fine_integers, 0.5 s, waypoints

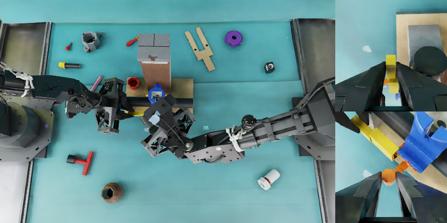R 7 44 68, 50 46 -73, 66 -75 -1, 13. L 38 125 55, -2 -48 -88, 100 -6 1, 9. Camera -158 -3 784, 26 2 -96, 0 -100 -2
749,4421,6837,-25228,-9519,-9816,1319,3760,12524,5511,20026,18830,-5056,912

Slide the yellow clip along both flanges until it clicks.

672,4506,6907,-25132,-9572,-9804,0,3779,12195,5288,20018,18905,-5031,0
